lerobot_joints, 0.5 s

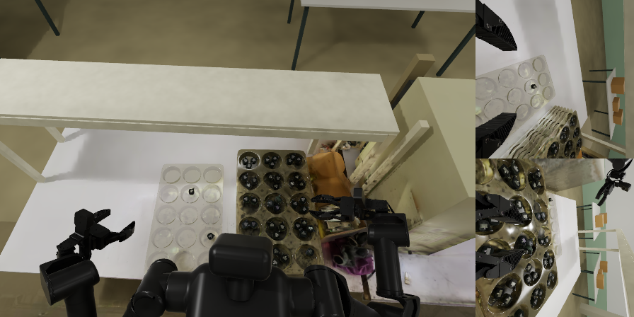R joints 13 -49 -29 -115 -30 24 85, 362 -287 342, 20 88 -42, 98 -22 0, 46. L joints 37 28 83 -149 35 70 -66, 262 445 389, 76 -31 -56, -37 -93 2, 105. Camera -86 7 1371, 54 2 -84, 5 -100 1
{"right_j1.pos": 12.7, "right_j2.pos": -49.4, "right_j3.pos": -28.9, "right_j4.pos": -114.6, "right_j5.pos": -30.2, "right_j6.pos": 23.7, "right_j7.pos": 85.0, "right_grip.pos": 44, "left_j1.pos": 37.3, "left_j2.pos": 27.7, "left_j3.pos": 83.0, "left_j4.pos": -148.8, "left_j5.pos": 35.3, "left_j6.pos": 70.4, "left_j7.pos": -66.1, "left_grip.pos": 100}

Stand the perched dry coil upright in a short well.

{"right_j1.pos": -42.5, "right_j2.pos": -46.4, "right_j3.pos": 30.0, "right_j4.pos": -77.7, "right_j5.pos": -25.6, "right_j6.pos": 1.2, "right_j7.pos": 103.9, "right_grip.pos": 43, "left_j1.pos": 37.3, "left_j2.pos": 27.7, "left_j3.pos": 83.0, "left_j4.pos": -148.8, "left_j5.pos": 35.3, "left_j6.pos": 70.4, "left_j7.pos": -66.1, "left_grip.pos": 100}
